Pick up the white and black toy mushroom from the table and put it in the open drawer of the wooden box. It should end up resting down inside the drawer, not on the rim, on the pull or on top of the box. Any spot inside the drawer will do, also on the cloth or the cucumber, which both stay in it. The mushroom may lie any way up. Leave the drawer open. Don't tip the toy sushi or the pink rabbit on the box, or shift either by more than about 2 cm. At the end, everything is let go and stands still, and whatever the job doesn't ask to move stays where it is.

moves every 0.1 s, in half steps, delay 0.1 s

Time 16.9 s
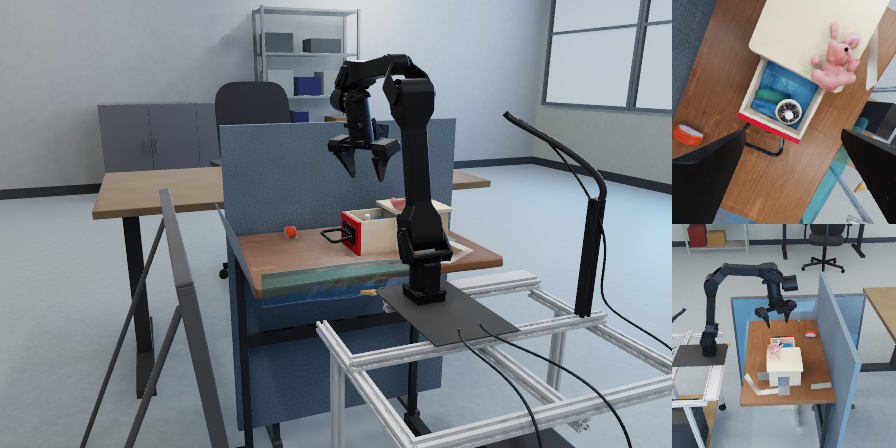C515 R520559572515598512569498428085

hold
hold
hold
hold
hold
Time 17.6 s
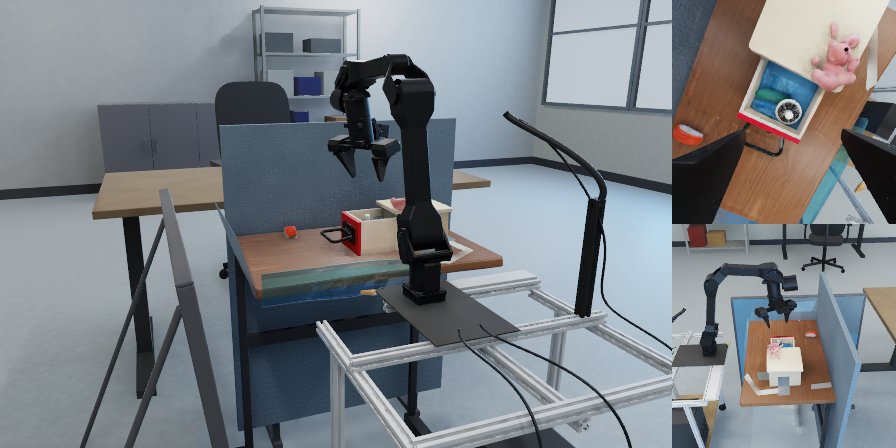C515 R520559572515598512569498428085

done
